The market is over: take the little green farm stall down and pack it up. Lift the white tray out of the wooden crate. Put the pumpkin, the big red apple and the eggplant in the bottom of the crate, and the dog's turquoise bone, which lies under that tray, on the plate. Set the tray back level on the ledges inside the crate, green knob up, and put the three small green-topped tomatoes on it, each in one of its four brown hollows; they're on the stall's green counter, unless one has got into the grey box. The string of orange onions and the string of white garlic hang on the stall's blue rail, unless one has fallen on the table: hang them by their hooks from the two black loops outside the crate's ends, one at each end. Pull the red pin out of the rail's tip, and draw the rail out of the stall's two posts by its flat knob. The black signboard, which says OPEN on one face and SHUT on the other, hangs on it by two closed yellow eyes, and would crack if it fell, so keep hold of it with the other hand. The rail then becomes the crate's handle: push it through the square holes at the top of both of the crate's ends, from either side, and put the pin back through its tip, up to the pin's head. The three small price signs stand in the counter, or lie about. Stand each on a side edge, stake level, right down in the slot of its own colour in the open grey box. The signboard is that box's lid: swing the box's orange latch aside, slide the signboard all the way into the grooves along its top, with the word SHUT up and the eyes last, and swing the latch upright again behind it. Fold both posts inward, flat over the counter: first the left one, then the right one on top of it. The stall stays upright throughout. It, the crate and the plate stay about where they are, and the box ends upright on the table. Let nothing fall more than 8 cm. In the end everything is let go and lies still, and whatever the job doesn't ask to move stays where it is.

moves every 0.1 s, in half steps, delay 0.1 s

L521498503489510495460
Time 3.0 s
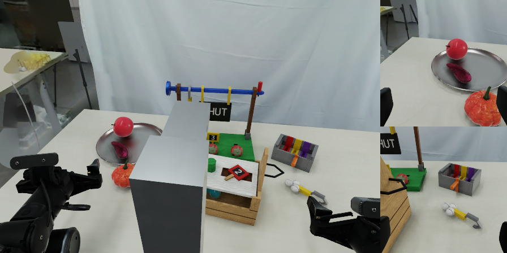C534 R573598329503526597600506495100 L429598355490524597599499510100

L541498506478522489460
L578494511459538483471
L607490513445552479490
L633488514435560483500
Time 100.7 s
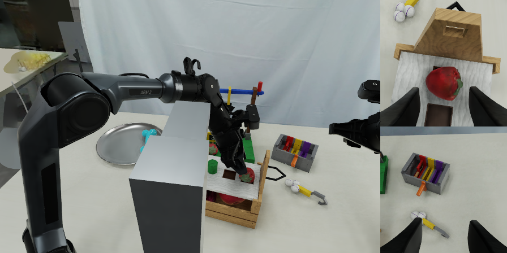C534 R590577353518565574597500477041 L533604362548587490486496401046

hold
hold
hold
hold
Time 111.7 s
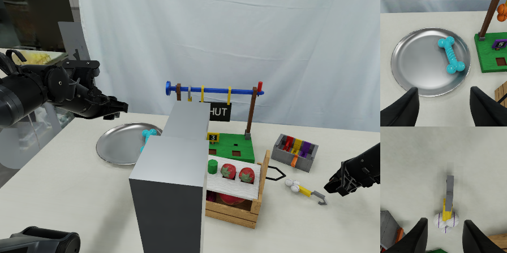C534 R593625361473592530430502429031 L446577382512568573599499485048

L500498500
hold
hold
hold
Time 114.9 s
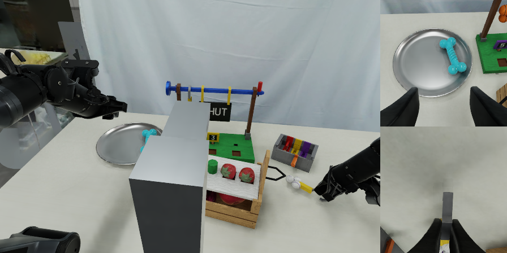C534 R589632364473592530430503428008 L445577382511567573599499485048

hold
hold
hold
R500482500 L523500519492502497482
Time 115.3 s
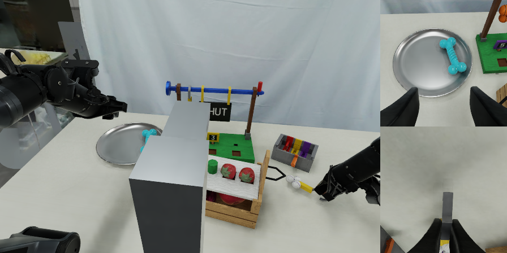C534 R589632364473592530431503428008 L445577382511567573599499485048

R502464498 L546502538483504496482
R505466495503492490493 L580502568475504495490
R509478491505482479493 L603512589465504499500
R514488488512468458493 L619516598468500502500
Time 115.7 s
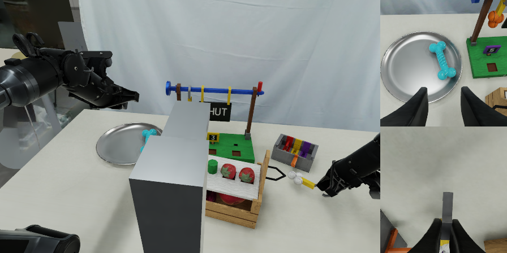C534 R590627364475592530432506427008 L455575390515572568598496483030

R518490485518456443493 L623518600473496508500
R520492487524448430493 L625518600483490510500
R523490489530442423493 L625518600491488511500
R519488491534438423493 L614518591499488508500
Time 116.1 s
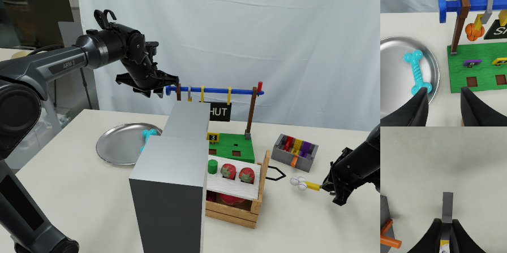C534 R592625360499593537462534414008 L479576410511581558599497485030

R515484494534434423493 L600520583507488507500
R510482497531438433493 L576520568508492503500
R504480499528444444493 L558518556510496499500
R485476496532430441493 L530522542
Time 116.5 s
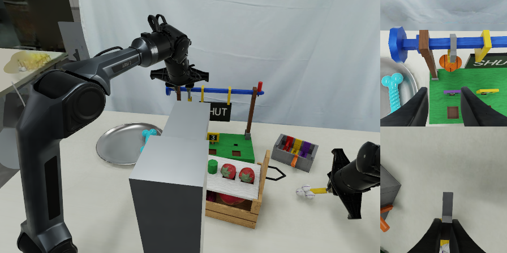C534 R594623358516584552503552415008 L494579422507578562599500489030

R468472490537414432493 L511528537
R452470489537406434493 L504520526
R438468489534404441493 L498512516
R427466486531408447493 L497506510
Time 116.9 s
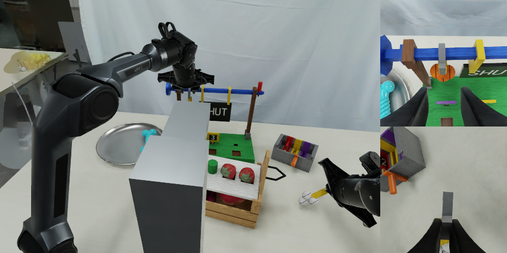C534 R590620355514568572557554438008 L497582426508577563599499489030

R421468481529410449493 L495502509
R414468474529410449493 L495502509
R409466468531410449493 L495502507
R406466465532412451493 L497502506
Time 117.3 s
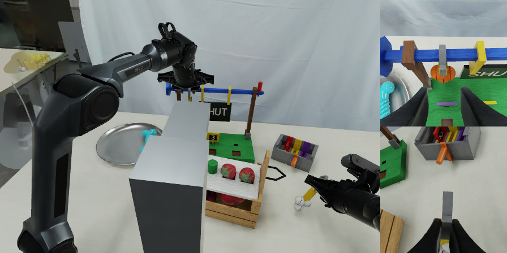C534 R578614352490554584593535489008 L497582427508577563599499489030

R404466461534414453493 L499504504
R412470464531426461493
R423474466528436470493
R442480472523452479493
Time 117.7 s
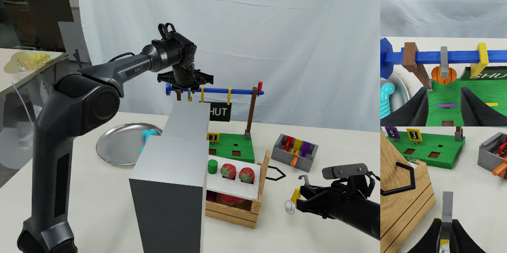C534 R565609347466546582594509534008 L497583427508577564599499489030

R455482478518464485493
R469488484511478494493
R481492491506488501493
R487494496505494503493
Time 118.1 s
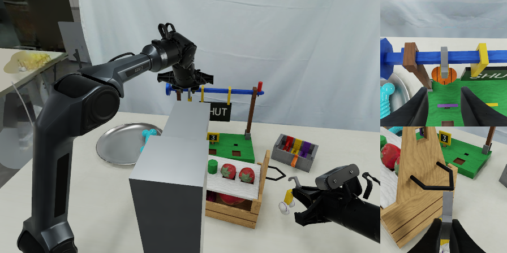C534 R560607344458544579588500547008 L497583427508577564599499489030

R488496498505496503493
R490496497503496504493
R490496497503498506493
R492496499503498506493
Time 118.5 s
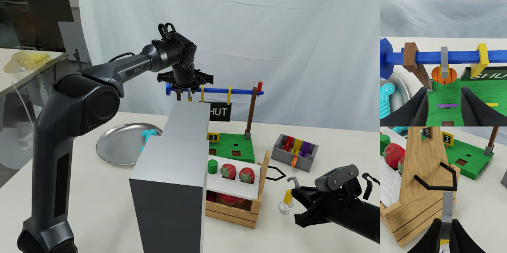C534 R560607344457543579588499548008 L497583427508577564599499489030

R494498499
hold
hold
hold
